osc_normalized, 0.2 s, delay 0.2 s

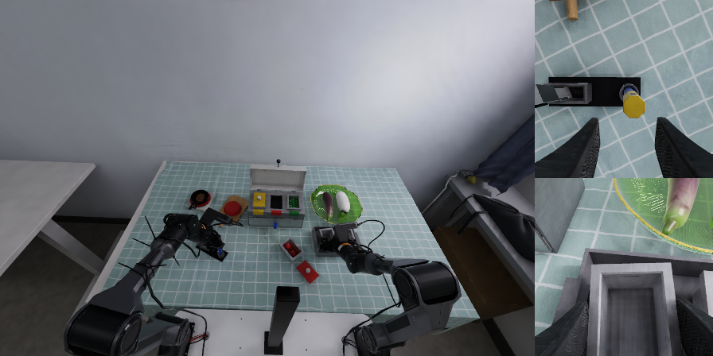R 342 -228 62, 74 13 -66, 18 -98 0, 60. L 261 228 154, 29 -14 -95, -42 -91 0, 38. Camera -110 38 865, 70 0 -71, 2 -100 2

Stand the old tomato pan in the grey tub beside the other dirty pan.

[0.000, 0.000, 0.000, 0.000, 0.000, 0.000, -0.08, -0.002, 0.002, 0.000, 0.000, 0.000, 0.000, 0.24]
